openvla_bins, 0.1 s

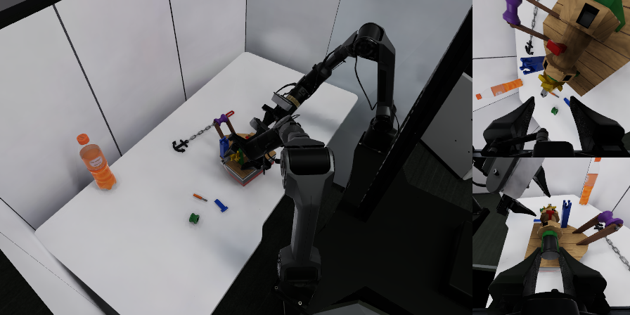R 100 -88 1123, -67 74 -4, -67 -58 47, 30. L -1 7 1025, -64 37 68, 73 58 37, 65. Camera 937, 0 -62 -78

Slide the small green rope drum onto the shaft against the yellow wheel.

128 128 128 128 128 128 39 119 139 126 138 119 103 170
